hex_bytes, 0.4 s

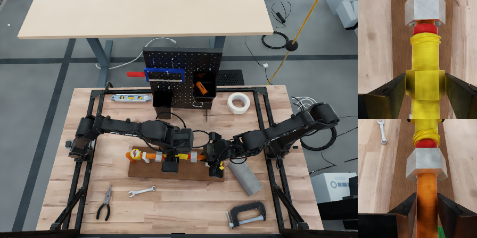R 79 900 259, -69 72 4, 6 0 100, 22. L -38 873 266, 22 98 -1, -6 0 -100, 42. Camera 1029, -3 89 45, 100 3 0

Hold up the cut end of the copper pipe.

8028007FC805806800DC08517FE824800800800C49
